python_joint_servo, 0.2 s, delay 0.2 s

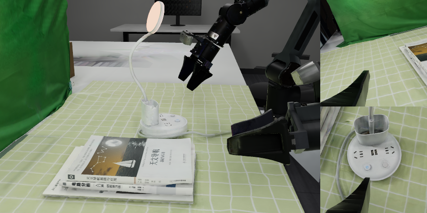R joints 17 68 -36 0 27 1, 280 -216 132, 52 15 -84, 29 -96 1, 99. L joints -4 1 -2 0 16 15, 181 291 178, 98 -5 -21, -10 -97 -23, 100. Camera 231 740 368, 12 -94 -31, -99 -13 0
right.servo_j([0.302, 1.189, -0.624, -0.008, 0.470, 0.018])
right.gripper.move(0.099)
left.servo_j([-0.064, 0.026, -0.036, -0.005, 0.279, 0.268])
left.gripper.move(0.100)

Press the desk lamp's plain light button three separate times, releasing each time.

finish()
